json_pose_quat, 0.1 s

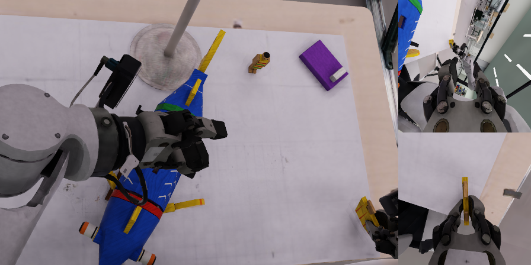R 187 -386 39, 49 19 -85, 36 -93 0, 11. L 295 17 294, 12 -92 -36, 33 -31 89, 33. Camera 147 199 852, 26 -28 -92, -8 -96 27
{"right": {"position": [0.187, -0.386, 0.039], "rotation": [0.050, -0.946, -0.175, -0.270], "gripper": 0.011}, "left": {"position": [0.295, 0.017, 0.294], "rotation": [0.563, 0.807, 0.172, -0.049], "gripper": 0.033}}

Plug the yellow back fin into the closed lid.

{"right": {"position": [0.190, -0.378, 0.057], "rotation": [0.050, -0.935, -0.195, -0.293], "gripper": 0.000}, "left": {"rotation": [0.563, 0.807, 0.173, -0.049], "gripper": 0.032}}
